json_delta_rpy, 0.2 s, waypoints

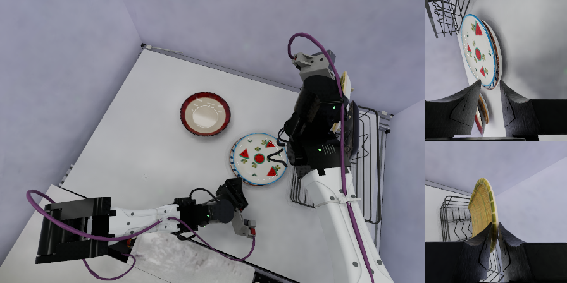R 514 -230 322, 88 -44 -19, -16 -66 73, 11. L 275 -66 57, 63 -58 -51, -54 15 -83, 34. Camera 159 -21 748, 32 12 -94, 33 -94 -1

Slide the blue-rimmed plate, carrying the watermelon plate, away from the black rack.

{"right": {"position": {"x": 0.7, "y": -0.5, "z": 0.4}, "rotation": {"roll": -0.2, "pitch": -0.3, "yaw": -1.0}, "grip": 0.00}, "left": {"position": {"x": 3.0, "y": -2.0, "z": 1.7}, "rotation": {"roll": 0.3, "pitch": -1.0, "yaw": 0.9}}}
